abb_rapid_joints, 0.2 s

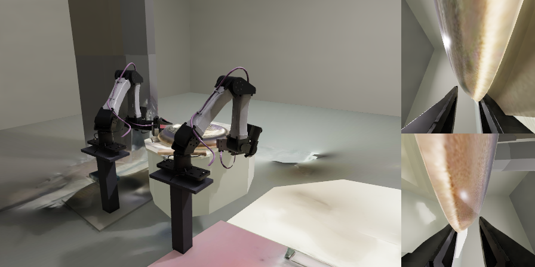R joints -17 139 46 71 -77 -111, 401 -168 32, 48 87 -9, 5 7 100, 34. L joints 22 141 46 74 79 109, 399 202 34, 53 -85 -6, -4 5 -100, 32. Camera -694 -806 455, 77 56 -30, 59 -81 0
T_ROB_R: MoveAbsJ [-16.7,139.5,46.1,71.4,-76.9,-110.8], vmax, fine, tool0;
T_ROB_R: g_MoveTo 33.8;
T_ROB_L: MoveAbsJ [21.8,140.5,46.0,74.5,79.2,109.4], vmax, fine, tool0;
T_ROB_L: g_MoveTo 31.6;

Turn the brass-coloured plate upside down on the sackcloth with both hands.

T_ROB_R: MoveAbsJ [-16.4,139.6,46.3,72.0,-75.9,-112.1], vmax, fine, tool0;
T_ROB_R: g_MoveTo 32.3;
T_ROB_L: MoveAbsJ [21.6,140.8,46.1,74.7,76.7,111.6], vmax, fine, tool0;
T_ROB_L: g_MoveTo 32.3;
